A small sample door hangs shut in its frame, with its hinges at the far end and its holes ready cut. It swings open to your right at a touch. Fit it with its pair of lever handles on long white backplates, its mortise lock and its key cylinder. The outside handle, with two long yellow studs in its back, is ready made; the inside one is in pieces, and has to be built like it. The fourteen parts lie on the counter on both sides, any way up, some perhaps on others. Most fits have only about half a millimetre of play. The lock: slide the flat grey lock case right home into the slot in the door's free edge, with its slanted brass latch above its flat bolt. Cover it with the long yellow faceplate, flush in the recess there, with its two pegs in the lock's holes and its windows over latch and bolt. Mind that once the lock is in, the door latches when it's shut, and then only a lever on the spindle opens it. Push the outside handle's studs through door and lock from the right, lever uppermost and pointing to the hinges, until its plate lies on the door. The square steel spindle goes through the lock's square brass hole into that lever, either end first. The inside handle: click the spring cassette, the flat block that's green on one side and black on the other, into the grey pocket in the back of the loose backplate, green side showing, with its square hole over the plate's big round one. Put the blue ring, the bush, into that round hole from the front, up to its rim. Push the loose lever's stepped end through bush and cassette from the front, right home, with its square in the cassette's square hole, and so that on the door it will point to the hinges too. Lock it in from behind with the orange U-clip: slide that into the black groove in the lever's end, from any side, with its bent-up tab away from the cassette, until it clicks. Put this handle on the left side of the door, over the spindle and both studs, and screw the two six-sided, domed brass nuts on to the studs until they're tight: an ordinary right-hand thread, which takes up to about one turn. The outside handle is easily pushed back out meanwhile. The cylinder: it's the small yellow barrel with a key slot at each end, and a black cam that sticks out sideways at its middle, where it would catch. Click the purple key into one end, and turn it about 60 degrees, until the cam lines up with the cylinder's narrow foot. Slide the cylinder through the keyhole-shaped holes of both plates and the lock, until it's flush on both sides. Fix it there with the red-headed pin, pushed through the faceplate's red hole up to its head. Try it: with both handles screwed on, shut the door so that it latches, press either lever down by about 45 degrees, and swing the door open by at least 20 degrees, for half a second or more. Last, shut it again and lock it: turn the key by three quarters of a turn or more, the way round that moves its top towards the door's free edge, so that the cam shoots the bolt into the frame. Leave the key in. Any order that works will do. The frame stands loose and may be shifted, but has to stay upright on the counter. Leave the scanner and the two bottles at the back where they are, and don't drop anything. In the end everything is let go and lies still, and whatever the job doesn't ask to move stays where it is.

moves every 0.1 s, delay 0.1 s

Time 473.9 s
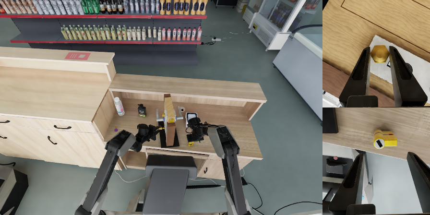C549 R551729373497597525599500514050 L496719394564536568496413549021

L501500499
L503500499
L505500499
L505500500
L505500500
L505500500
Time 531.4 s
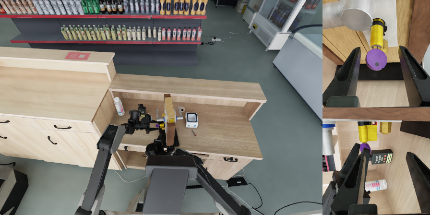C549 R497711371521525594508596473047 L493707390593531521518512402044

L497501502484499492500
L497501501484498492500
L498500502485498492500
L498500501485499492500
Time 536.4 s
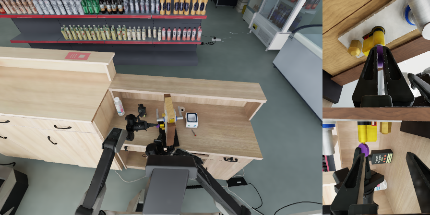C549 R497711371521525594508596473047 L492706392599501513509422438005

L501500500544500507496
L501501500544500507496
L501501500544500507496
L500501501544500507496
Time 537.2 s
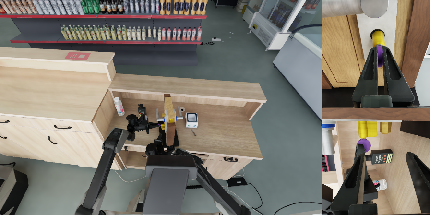C549 R497711371521525594508596473047 L494706391599501512512503401005

L493502503
L493501503
L493501503
L496501502
L497501501
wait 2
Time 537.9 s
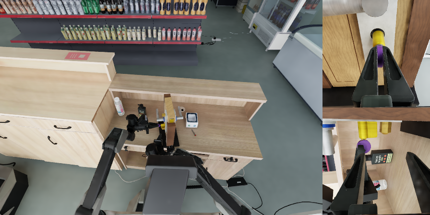C549 R497711371521525594508596473047 L493706391599501512512503401005

hold
hold
L500501499500499500514
L500501497500499500505
L503501498
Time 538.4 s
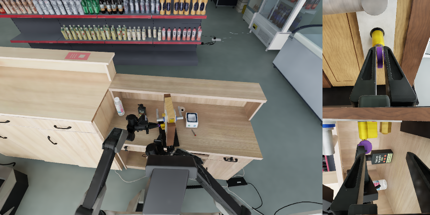C549 R497711371521525594508596473047 L493707390599501512512502401013

L506499501
L507498503
L507498503
L509499502
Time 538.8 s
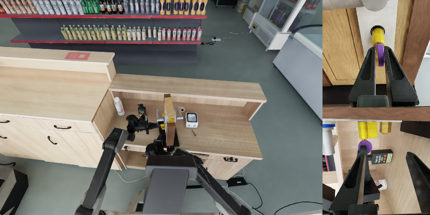C549 R497711371521525594508596473047 L494707391599501513513503401009

L508499501
L508499501
L509498502
L508498502
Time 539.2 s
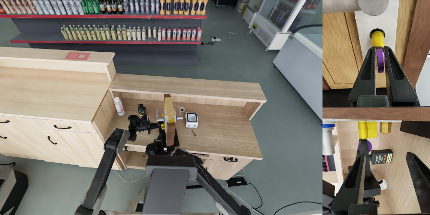C549 R497711371521525594508596473047 L497707391599501513513503401009

L509498501
L509499501
L511499500
L510499500
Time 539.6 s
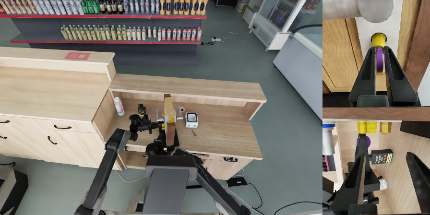C549 R497711371521525594508596473047 L499707392599501513513503401009

L509498501
L507498502
L507498502
L507499502
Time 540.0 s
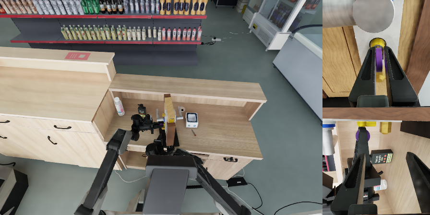C549 R497711371521525594508596473047 L501707392599501513513503401009

L506499501
L504499500
L502498500
L501498501
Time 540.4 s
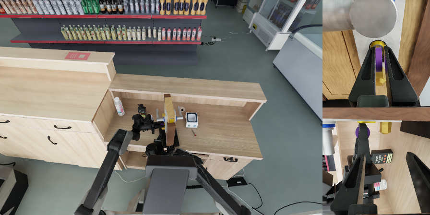C549 R497711371521525594508596473047 L503707392599501513513503401009

L501498501
L501498501
L501498500
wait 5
L502500500
L503500501
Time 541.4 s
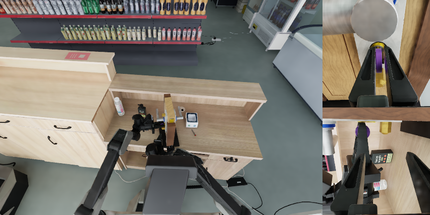C549 R497711371521525594508596473047 L503707392599501513513503401009

L502501500
hold
hold
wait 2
R505489491498497496500 L499500500499501500511
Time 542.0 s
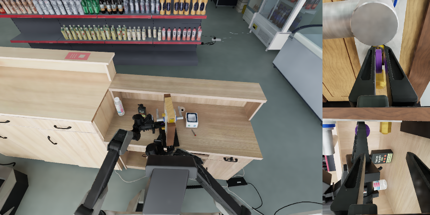C549 R497711370521526594509596472047 L503707392599501513513503401012

R510479482496494491500 L496499500500500500511
R511469478496493491500 L495499500501500500506
R511465478496493491500 L485499499
R512466477496493490500 L475499498
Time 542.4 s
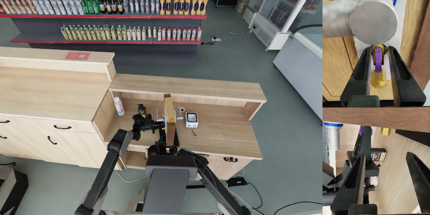C549 R501704363518529594524591467047 L503707391599501511511503401020

R511470480497494492500 L473499499
R516478488497492491495 L468497502504498501500
R521486494497490488495 L466495501509498502500
R528500504498490487500 L473492505514496503500
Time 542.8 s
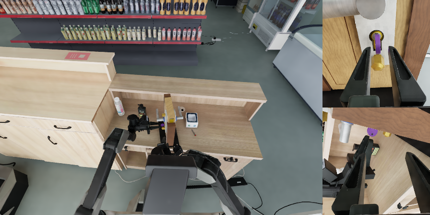C549 R507697357509532594546583467043 L491705391599501513513512402020

R531510513499490487500 L482490509516494504500
R533520518498491487500 L490490508516495504500
R532523518498491487500 L494490506516497504500
R524518513499495491500 L495494504510498503500
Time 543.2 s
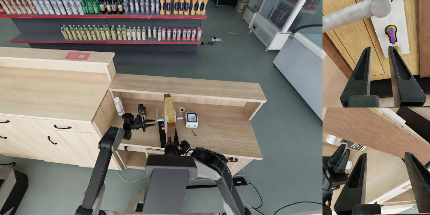C549 R516701362500533594563574474043 L487702394598502519518533407020

R524520513498495490495 L495495504510497503505
R525522516498491488495 L495494505515496505505
R524519513499495491500 L496495503510498503500
R525520513498495491500 L496494503510498503500
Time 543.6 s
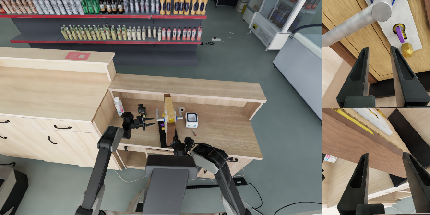C549 R525708367494535594575563481039 L486700396597502523519550415024

R525522515498491488500 L496494505515497505500
R524518513498496491500 L496495504510497504500
R525520513498495491500 L496494504510497503500
R524522515498490488500 L496494504515497504500
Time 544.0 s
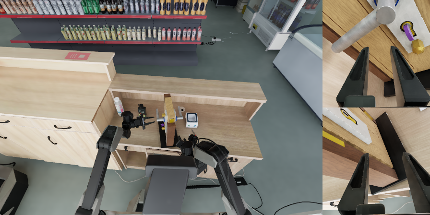C549 R530713371487537592584554490039 L486699397596503527519563425024

R525519513498496491500 L497495503511498503500
R525520513498496491494 L496494504510497504505
R524521516499491489494 L495494505515496505505
R523518514499495492500 L496495503511498503500
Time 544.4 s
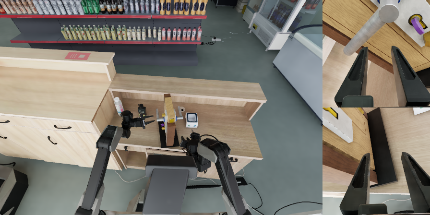C549 R538721376482541589592540500034 L485697399595502531518577439029

R525518515499495491500 L497496503510498503500
R525520516499491489500 L496495504514497505500
R524517514498496492500 L496495503510497504500
R525519514498496491500 L498494503511497503500
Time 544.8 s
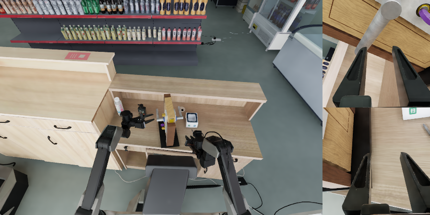C549 R547727382478545586596527510033 L484695401594502535516587454029

R523520516499490489500 L500494503515497505500
R523517513499495492500 L500497502510498504500
R525518513498496492495 L499498502509498504500
R521518513498492490495 L499497503512498505500
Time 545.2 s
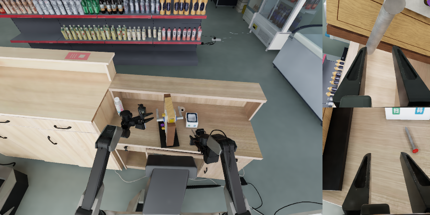C549 R553733386474549583597516521031 L484694402592501538512594468029

R523516514499494492500 L500497502511498504500
R520514511499496494500 L500498502509498503506
R516513509499496494500 L500499501507498503506
R513511507499497495500 L500500501506498503500
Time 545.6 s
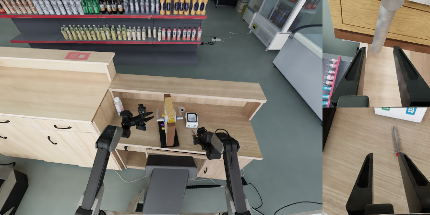C549 R561738390473553580595505529029 L484693403591500541508598482034

R511509506499498496500 L500500501505499503500
R509507505499498497500 L500499501504499502500
R508506504499498498500 L500499501504499501500
R508506504500498497500 L500499501504499502500
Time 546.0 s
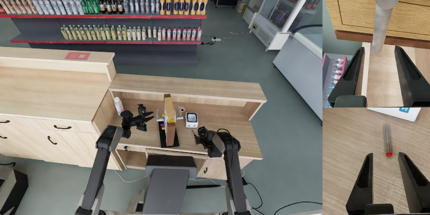C549 R563740392472555579595502532029 L484693403591500542506599487034

R507505504 L500499501503500502500
R504504502 L500501502508498504500
R502503500 L501502504514496507500
R502502500 L502502502509498504500
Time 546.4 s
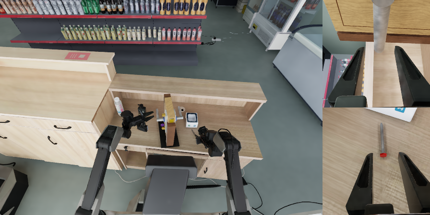C549 R564741393473555579594500533029 L485694405589500545500600500034

R502501500
R501501500
hold
hold
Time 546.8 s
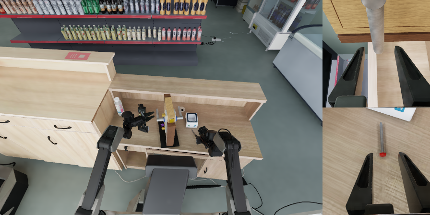C549 R565741393473556578594500533029 L485694404589499545500600501034

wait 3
R497507504
R495513507
R495513504
R495513502
R495511504499501500500
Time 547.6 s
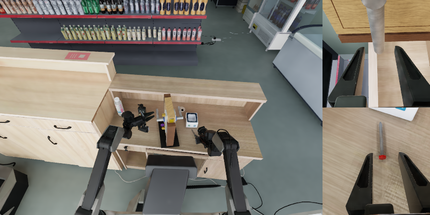C549 R564746396473555579594500533029 L485694404589499545500600501034

R495511504
R496509502
R496509501
R497508502
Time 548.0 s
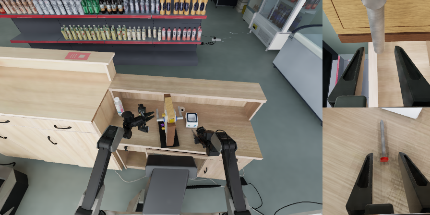C549 R563749397473556579595500533029 L485694404589499545500600501034

R497508502
R497507502
R497505500
R498503499
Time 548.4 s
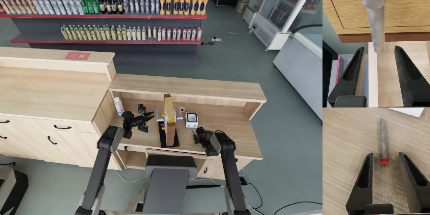C549 R563750398473555579595500533029 L485694404589499545500600501034

R498503498499500500480
R498503498499500500480
R498503498499500500490
R499503498
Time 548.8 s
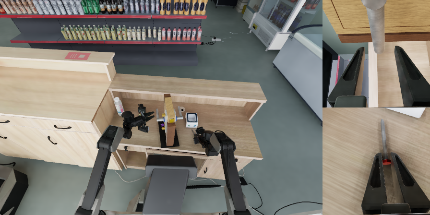C549 R563750398473555579594500533010 L485694404589499545500600501034

R499503498
R499502498
R499502499499500500491
R499502499500500500491
R499502499500500500492
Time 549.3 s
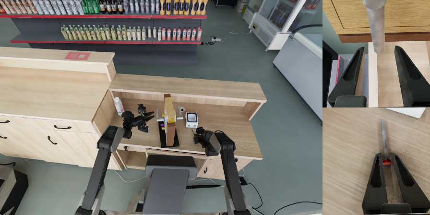C549 R563750398473555579595499533009 L485694404589499545500600501034

R500502498
R500502498
R500502499
R500502499
R500502499
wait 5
R500487498 L506497504
R500473498 L512495508
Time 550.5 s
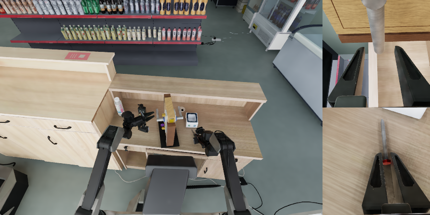C549 R562750396473557578595500533009 L486693406589499545500600501034

R497461493500497500492 L513495508
R494451493505494501492 L512498505
R492446494508493502492 L509501504
R491448491508493502492 L508501504
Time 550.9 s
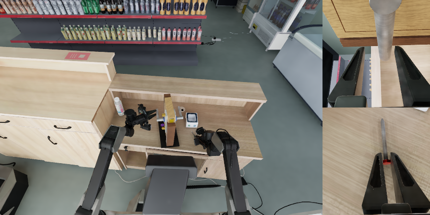C549 R560741389467560573592502539009 L490692408589499545500600502034

R490450488508492501492 L508501504
R490452487508491501492 L508500504
R490453486508491502492 L506500502
R490453485508492502492 L503501501
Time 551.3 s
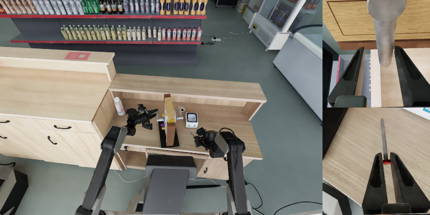C549 R556730380458558570587503550009 L492692409589499545500600502034

R491456486508493502492
R494464494508495501492
R495468497507496501492
R495470496506496501492
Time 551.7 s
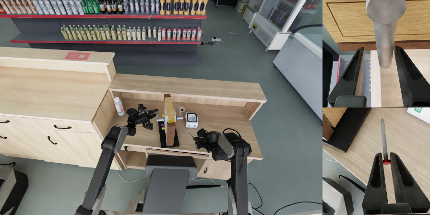C549 R553723374452556568583503556009 L492692409589499545500600502034

R495471496507496501492
R496473498507496501492
R497476499506497501492
R497477501506498501492
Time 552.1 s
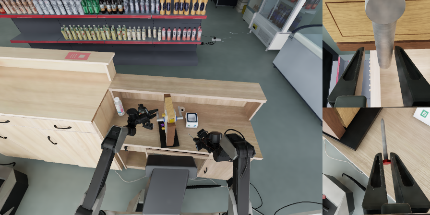C549 R552719371450555567581502559009 L492693409589499545500600502034

R497478501506497501492
R497479501506497501492
R498479501506498501492
R498480501505498501492
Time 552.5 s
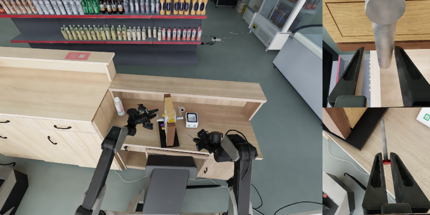C549 R551716369447554565579503562009 L493693409589499545500600502034

R498482503505499501492
R499484506506500501492
R500486506506500501492
R500486506505499501492
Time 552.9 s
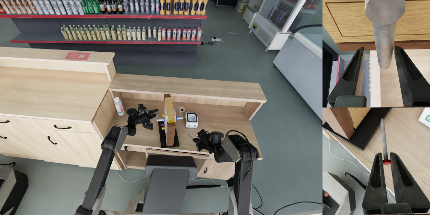C549 R550715369447554565578502562009 L493693409589499545500600502034

R500487506505500500492
R500489505504500500492
R501492504
R501495503
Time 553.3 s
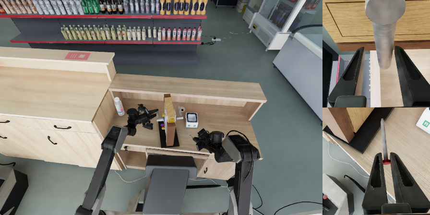C549 R550712370446551567578500562009 L493693409589499545500600502034

R500498501
hold
hold
hold
L500500500500500500478
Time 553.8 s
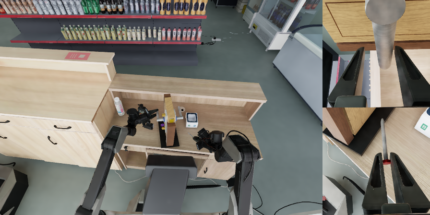C549 R550712370446551567578500562009 L493693409589499545500600501030

L500500500500500500478
L500500500501500500476
L500499500501500500484
L500499500500500500484
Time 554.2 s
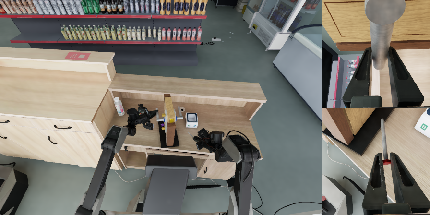C549 R550712370446551567578500562009 L493693409589499545500600501017

L500500500500500500484
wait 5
L500502499494500499490
L500504499488499498490
L500506499485500498490
L500505498485500497490
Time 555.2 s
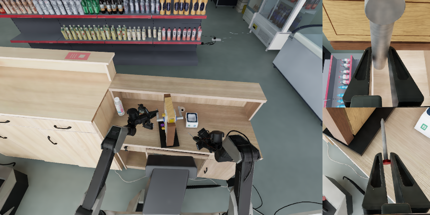C549 R550712370446551567578500562009 L492695409589504546501599489017

L500506497484500497490
L501506497484500497490
L501506497484500497490
L500508496482501497490
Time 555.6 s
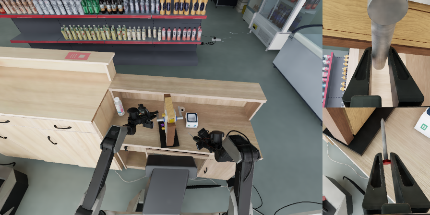C549 R550712370446551567578500562009 L493697408589511545504595469017

L501510494481501497490
L501510493481501497490
L502510492481501497490
L502510491481501496490
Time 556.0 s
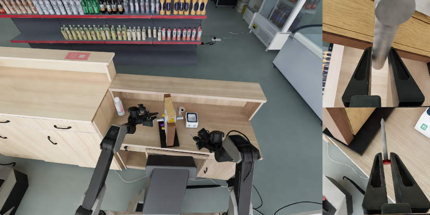C549 R550712370446551567578500562009 L493700407589517543506588452018

L502509490481501496490
L502509490482502497490
L502507490486502498490
L502507490487502497490
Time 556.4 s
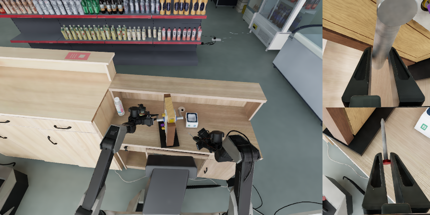C549 R550712370446551567578500562009 L493702406589522540509577437018

L502508489485502497490
L502508489485503497490
L502506491489503498490
L501504492493503498490
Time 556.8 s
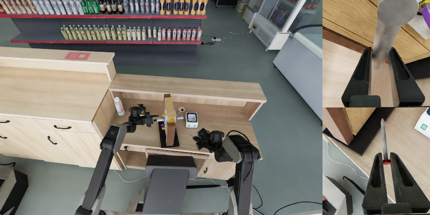C549 R550712370446551567578500562009 L493703404589525538510570429018

L501504493495503499490
L501504493495502499490
L501503493495502499490
L501503493495502499490
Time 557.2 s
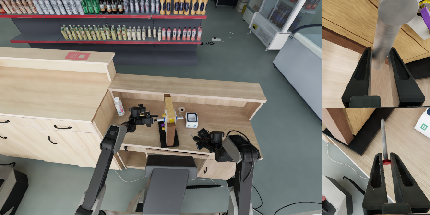C549 R550712370446551567578500562009 L493703404589525538510570429018

L501504493495502499490
L501504493495502499490
L507503489497500494490
L512502485498498489490
L516504483499497487490
L519506482499498488490
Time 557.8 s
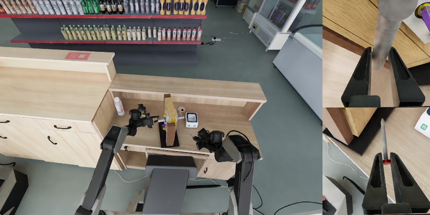C549 R550712370446551567578500562009 L496703402589512545525569432018

L522506482500499488490
L524505481501499488490
L520505484500501493490
L521506485500503495490
